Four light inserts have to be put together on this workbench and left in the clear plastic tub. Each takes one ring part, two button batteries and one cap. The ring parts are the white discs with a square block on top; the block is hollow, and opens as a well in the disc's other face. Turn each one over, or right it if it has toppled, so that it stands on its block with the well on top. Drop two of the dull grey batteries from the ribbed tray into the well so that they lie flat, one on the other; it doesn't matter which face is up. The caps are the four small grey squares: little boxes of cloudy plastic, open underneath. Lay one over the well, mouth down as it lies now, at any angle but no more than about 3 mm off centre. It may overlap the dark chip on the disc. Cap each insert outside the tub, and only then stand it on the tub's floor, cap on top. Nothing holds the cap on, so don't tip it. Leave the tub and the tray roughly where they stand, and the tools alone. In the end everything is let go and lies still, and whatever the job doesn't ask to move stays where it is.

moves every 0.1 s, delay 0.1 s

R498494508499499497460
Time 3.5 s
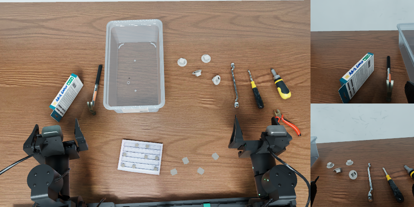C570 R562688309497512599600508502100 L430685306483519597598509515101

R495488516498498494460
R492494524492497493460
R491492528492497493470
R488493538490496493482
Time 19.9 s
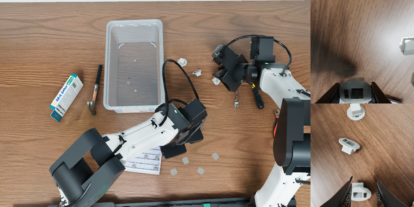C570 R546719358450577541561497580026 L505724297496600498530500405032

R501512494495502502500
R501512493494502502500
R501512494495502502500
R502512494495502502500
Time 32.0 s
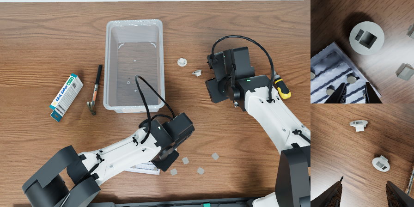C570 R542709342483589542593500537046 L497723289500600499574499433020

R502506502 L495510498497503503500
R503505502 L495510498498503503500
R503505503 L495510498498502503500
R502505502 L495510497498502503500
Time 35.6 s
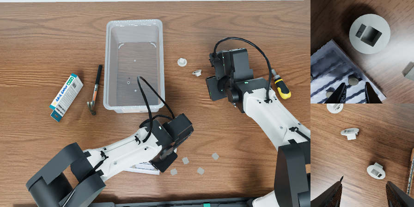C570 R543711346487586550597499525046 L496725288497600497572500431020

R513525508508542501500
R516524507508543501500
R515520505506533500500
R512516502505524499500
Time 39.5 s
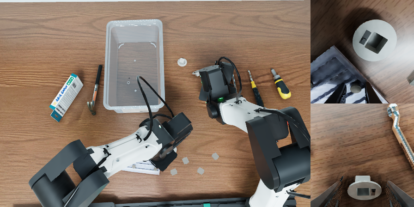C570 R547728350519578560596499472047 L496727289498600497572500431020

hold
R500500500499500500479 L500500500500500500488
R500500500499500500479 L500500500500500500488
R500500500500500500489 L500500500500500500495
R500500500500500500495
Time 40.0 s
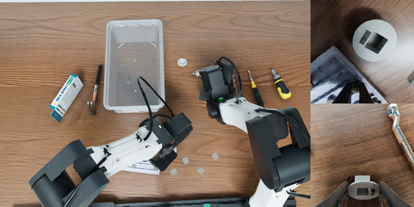C570 R547728350519578560596499472032 L496727289498600497572500431010

R500500500500500500495
R500500500499500500495
R500499500499500500505 L500499500
R500498500 L500498500
R499476505502499501500 L507483504502500498500
R498455509505498502500 L513468509504500496500
R507452488505487501500 L532471517503498496500
R515453471506476501500 L550478524503497496500
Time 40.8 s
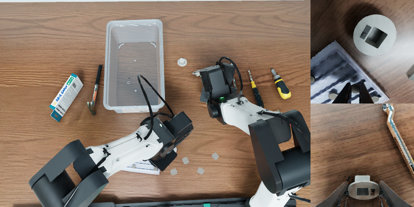C570 R548725348519579558596497473032 L496725289496600496572500431010

R521467449502467500500 L545494520502497497500
R522481441500463498500 L532507509
R514485444500461499500 L518504502
R509484449501460499500 L515497502
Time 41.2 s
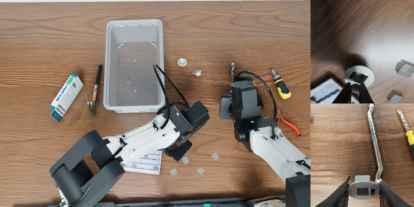C570 R557716331504579562600498495032 L506724295497600497573500432010

R500483465503466501500 L515493503503499496500
R494484478505471501500 L517493504504499496500
R490489490505479502500 L508498500502501498500
R491492495504486502500 L499502496500503501500
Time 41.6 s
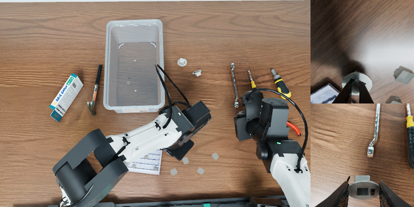C570 R561713319489579560598498521032 L508725296498600498574500433010

R492494497502491502500 L498502496
R495494498502494502500 L498502496
R496497500501497502500 L499501497
R497499502500500503500 L500501497
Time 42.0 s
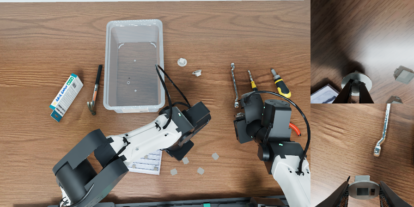C570 R560713318484579559596498528032 L507725296498600497573500432010

R497499502 L500500498
R498498502 L500500498
R499496502
R499496502 L500500498
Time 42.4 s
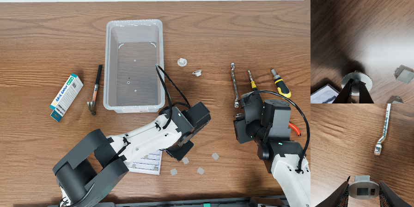C570 R560714318484580558596500527032 L507725296498600497573500431010

R499496502
R499496502
R499496501
R499496501
R499496501
R499496501
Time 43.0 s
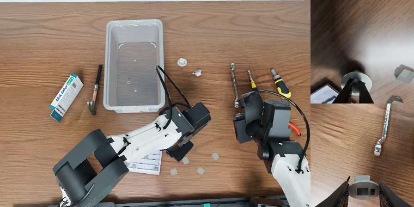C570 R560714318484579559596500527032 L507726295498600497572500431010

R499496501
R498496501
R497496501
R498496501
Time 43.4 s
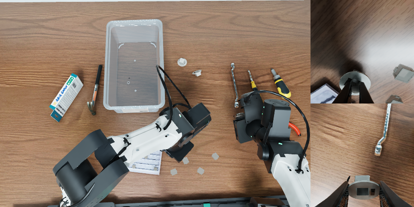C570 R560714318484579559596500527032 L507726295498600497572500431010

R498496501
R498496501
R498497501 L504492503501500498510
R497497501500499501500 L507484505502500497510
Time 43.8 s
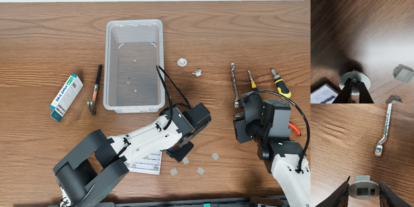C570 R559714318483579559596500527032 L507726295498600497572500431012

R485494499494499498500 L504469507503500496506
R474491497487500496500 L501454509505500495500
R462490495480501492500 L475461507506500494500
R457491495477503489500 L450475504506500495500
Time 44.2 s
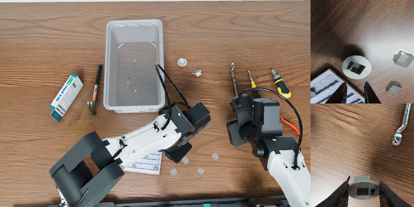C570 R553715313482587545595503531032 L505720294496600496572500430019

R454498491473505487500 L427493500503499498500
R453502489471507487500 L425502500
R450504489471508488500 L434505502503502499500
R446505488472507489500 L442507502504504499500
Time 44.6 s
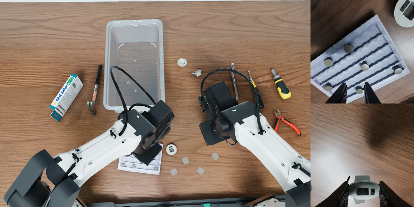C570 R536717306496600507594502533032 L482719292498600496574499433019

R450510491476506492500 L466512504504504499500
R455514492480506494500 L486515504503504498500
R471515497489505499500 L498509505502503498500
R483514501496504502500 L498503503
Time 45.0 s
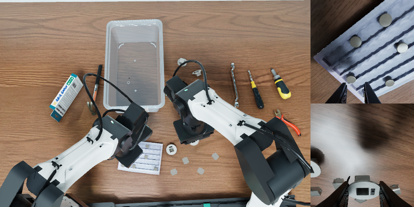C570 R523722301508597478595499530032 L472723292500600499572500431019

R491506504500502503500 L497504502499500501500
R495502502 L496507501497499502500
R501505496498501500500 L496507501
R504509492497500499500 L497503503
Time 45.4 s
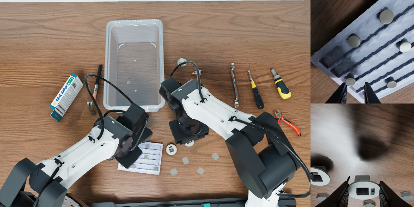C570 R520724302506597477596501527032 L472725291498600497571499430019

R506509493498500498500 L498500504
R506507496499500497500 L498500504
R504504499 L498500505
R503503499 L498500504
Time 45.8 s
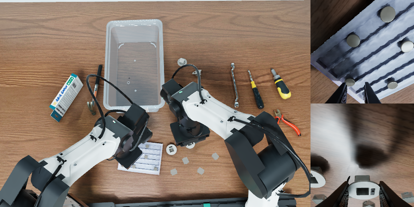C570 R521726300506597476596500527032 L471725291498600496571499430019

R503503498 L498500504
R503503499 L498500504
R503503499 L498500504
R502502499 L498500504
R502502499 L499500504
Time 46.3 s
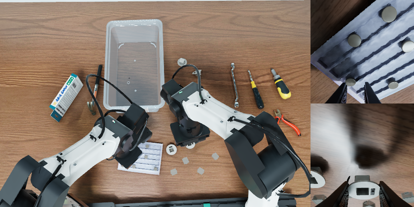C570 R521726300506597476596500527032 L471725291498600496572499430019

R502502499 L500500503
R502502499 L500499502
R502502499 L501499503
R502502499 L501499503
R502502499 L501499503
R502502499 L501499502
R502502499 L501499503
R502502499 L501499502
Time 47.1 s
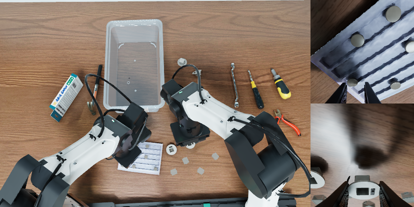C570 R521726300507597476596500527032 L471726291498600496572499431019

R501502499 L501499502
L501499502
L501499502
L501499502
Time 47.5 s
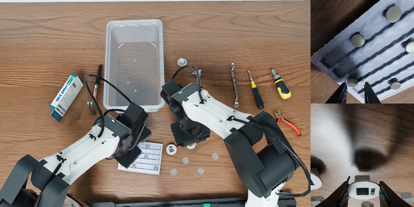C570 R522726300508597475596499527032 L471726291498600496572499431019

L501499502
R500505500 L499503502
R499509501 L498507503
R500508500 L498507500
R500504500 L497505496
L497504495
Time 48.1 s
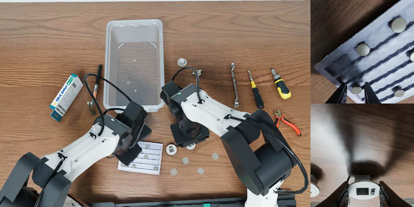C570 R522729300508596475596499527032 L471726293499600498572499431019

L497503496
L497503496
L497503495
L497503495
L497503495
L497503496
L497503496
L498502497
L498502497
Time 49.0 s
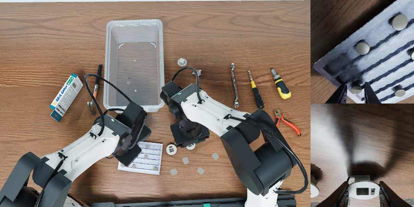C570 R522729300508597475596499527032 L471727293499600497572499431019

L498502497
L498502497
L498502497
L499501498
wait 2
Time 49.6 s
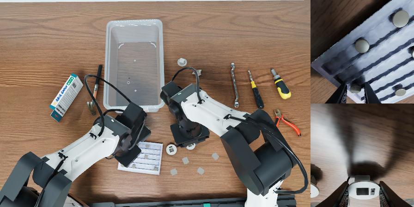C570 R522729300508597475596499527032 L470727292498600497572499431019

R497494504502500501518 L500500499500500500489
R494488508503500503518 L500500499500500500489
R493478509504500503511 L500500499500500500495
R492469511505500504500
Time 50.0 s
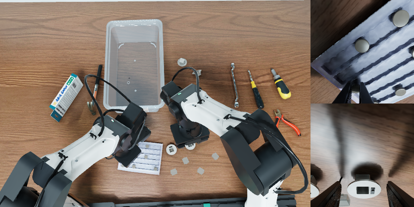C570 R522728300508597475596499527048 L470727292498600497572499431010

R494456511505499504500 L503489505502500498500
R496446511506498505500 L507478510505500497500
R497440521508497506500 L510470511505499497500
R500439530509496507500 L514463513506497496500
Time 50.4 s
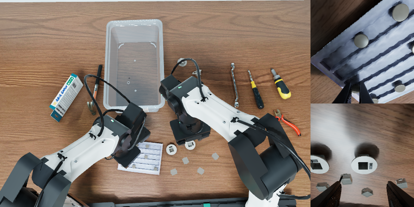C570 R521718301509596474596499528048 L470726291498600496572499431010

R503461554512495507500 L527469512505497497500
R509482573514494506500 L539477509503497498500
R513498580514493504500 L551484508503498498500
R515509577512491502500 L554491507501497499500
